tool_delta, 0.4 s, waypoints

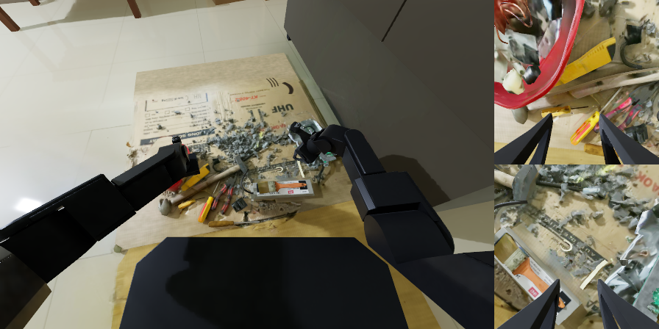R 190 603 396, -31 91 27, 65 0 76, 42. L -224 614 319, -5 99 14, 96 1 29, 51. Base. Camera 745, -1 86 50, 100 1 0

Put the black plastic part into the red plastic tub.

R500500500500500500501 L442570500501493487514 B500500500
